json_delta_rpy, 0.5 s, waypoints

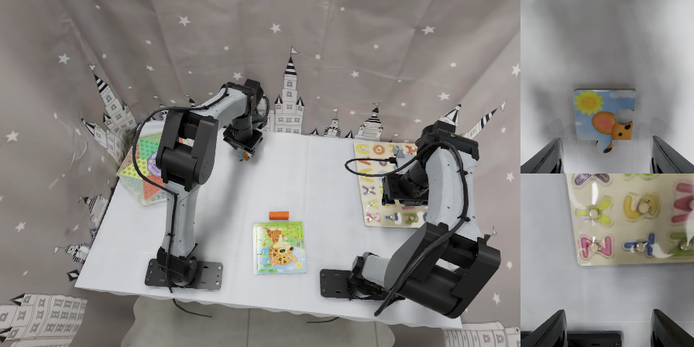R 190 -305 135, 0 0 -100, 0 -100 0, 54. L 387 103 33, 0 0 -100, -46 -89 0, 55. Camera -120 20 827, 47 3 -88, 6 -100 0

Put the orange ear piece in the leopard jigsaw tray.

{"right": {"position": {"x": 0.1, "y": 0.0, "z": 0.2}, "grip": 0.56}, "left": {"position": {"x": -4.0, "y": 4.7, "z": -21.4}, "rotation": {"roll": 0.5, "pitch": 1.2, "yaw": -1.1}}}
